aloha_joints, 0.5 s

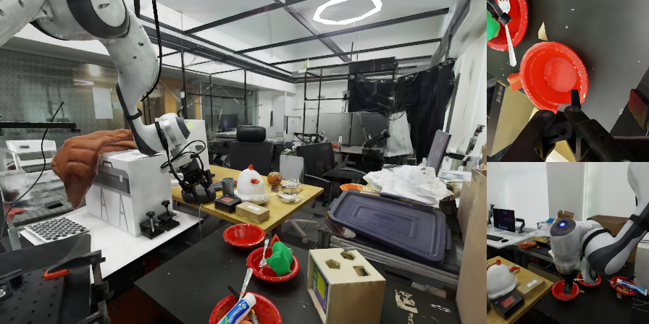R joints 26 41 8 -104 -47 138 28, 573 292 219, 25 -33 -91, -58 70 -41, 54. Camera 232 -478 533, 56 80 -20, 82 -57 -1
[0.449, 0.717, 0.136, -1.811, -0.816, 2.405, 0.489, 0.62]

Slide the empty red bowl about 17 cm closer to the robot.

[0.530, 0.927, 0.064, -1.617, -0.938, 2.447, 0.517, 0.62]
